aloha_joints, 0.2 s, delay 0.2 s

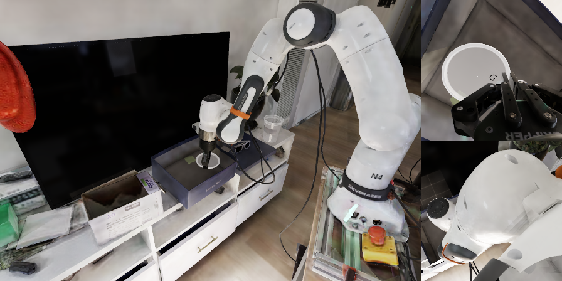R joints -17 39 12 -121 -31 164 1, 570 -16 85, 7 -1 -100, -35 93 -4, 9. Camera 156 681 736, 41 -74 -53, -86 -50 3
[-0.295, 0.683, 0.207, -2.111, -0.536, 2.856, 0.010, 0.10]

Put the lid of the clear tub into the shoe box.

[-0.210, 0.842, 0.115, -1.997, -0.574, 2.935, 0.063, 0.00]
